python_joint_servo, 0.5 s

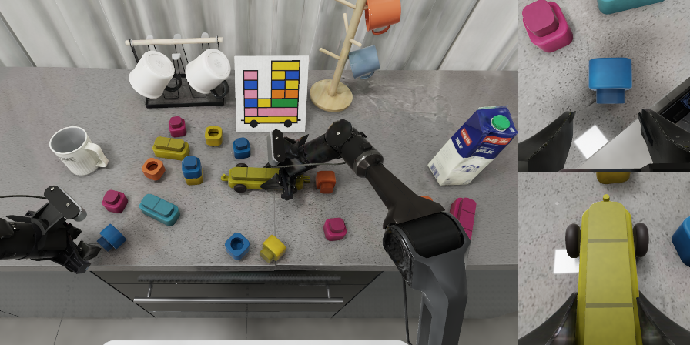R joints 14 123 -100 49 64 -91, 422 -21 32, 3 71 -71, 100 -3 1, 42. L joints 30 71 -52 -27 68 79, 236 344 74, 35 -23 -91, -61 -80 -4, 48. Camera -3 5 697, 55 -1 -84, 0 -100 1
right.servo_j([0.249, 2.149, -1.752, 0.859, 1.114, -1.592])
right.gripper.move(0.042)
left.servo_j([0.531, 1.233, -0.913, -0.476, 1.191, 1.386])
left.gripper.move(0.048)

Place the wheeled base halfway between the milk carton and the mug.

right.servo_j([0.251, 2.165, -1.751, 0.855, 1.115, -1.589])
right.gripper.move(0.000)
left.gripper.move(0.047)
